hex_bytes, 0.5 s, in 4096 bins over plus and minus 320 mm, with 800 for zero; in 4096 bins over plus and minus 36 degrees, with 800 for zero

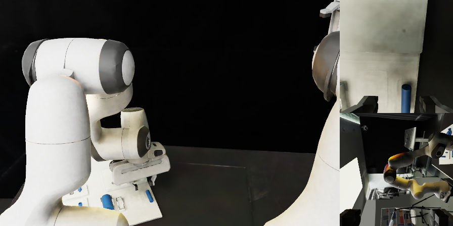R 370 265 775, -92 11 -37, 10 99 4, 78. L -92 831 825, 10 98 -20, 93 -2 36, 46. Camera 880, 0 54 84, 100 0 0

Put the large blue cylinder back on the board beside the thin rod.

8008008008008008000007F75A68367FAA23833694
